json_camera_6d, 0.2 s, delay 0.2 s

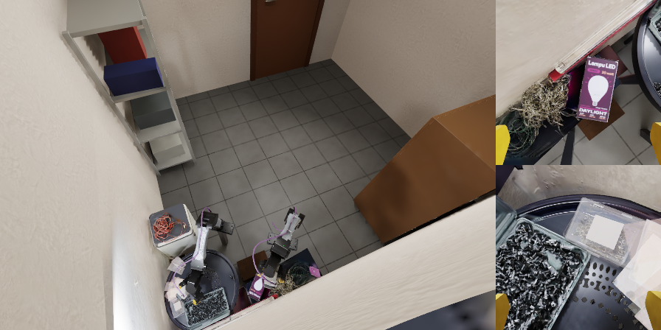R -341 755 1319, -38 87 31, -79 -48 39, 93. L 118 594 1207, -11 85 51, -97 -21 14, 93. Camera 1635, 0 -53 -85
{"right": {"position": [-0.341, 0.755, 1.319], "rotation": [-0.490, 0.097, -0.866, -0.786, -0.478, 0.391], "gripper": 0.093}, "left": {"position": [0.118, 0.594, 1.207], "rotation": [-0.224, 0.479, -0.849, -0.968, -0.211, 0.137], "gripper": 0.093}}

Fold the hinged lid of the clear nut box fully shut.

{"right": {"position": [-0.335, 0.741, 1.304], "rotation": [-0.463, 0.089, -0.882, -0.804, -0.459, 0.377], "gripper": 0.093}, "left": {"position": [0.118, 0.594, 1.207], "rotation": [-0.225, 0.478, -0.849, -0.968, -0.211, 0.137], "gripper": 0.093}}
